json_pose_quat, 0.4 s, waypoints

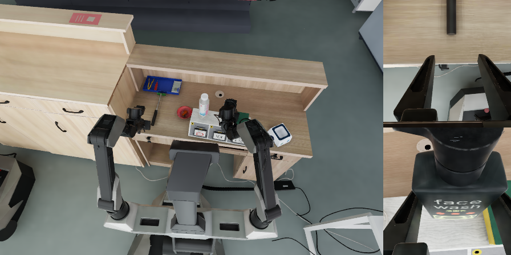R 525 -195 190, 90 -18 -41, -20 -98 -2, 62. L 443 273 140, 67 -7 -74, -10 -100 0, 44. Camera -152 -27 1104, 51 3 -86, 6 -100 -1
{"right": {"position": [0.525, -0.195, 0.190], "rotation": [0.046, 0.834, -0.092, 0.542], "gripper": 0.062}, "left": {"position": [0.443, 0.273, 0.140], "rotation": [0.020, 0.932, -0.044, 0.358], "gripper": 0.044}}

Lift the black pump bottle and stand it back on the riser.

{"right": {"position": [0.526, -0.166, 0.144], "rotation": [0.051, 0.838, -0.084, 0.536], "gripper": 0.021}, "left": {"gripper": 0.045}}
